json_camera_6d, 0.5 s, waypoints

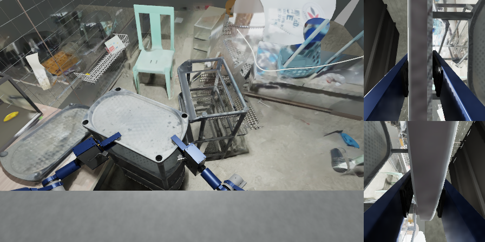R -33 86 792, -65 -63 43, 0 -57 -82, 22. L -291 74 799, 75 -54 38, -1 57 82, 22. Base. Camera 1512, 1 -57 -82
{"right": {"position": [-0.033, 0.086, 0.792], "rotation": [-0.762, 0.531, -0.370, 0.004, -0.568, -0.823], "gripper": 0.022}, "left": {"position": [-0.291, 0.074, 0.799], "rotation": [0.663, 0.616, -0.424, -0.008, 0.573, 0.820], "gripper": 0.022}, "base": [0.000, 0.000, 0.000]}

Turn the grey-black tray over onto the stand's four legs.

{"right": {"position": [-0.033, 0.089, 0.796], "rotation": [-0.763, 0.532, -0.366, 0.003, -0.564, -0.826], "gripper": 0.000}, "left": {"position": [-0.292, 0.077, 0.802], "rotation": [0.665, 0.617, -0.421, -0.009, 0.571, 0.821], "gripper": 0.000}, "base": [0.000, 0.000, -0.001]}
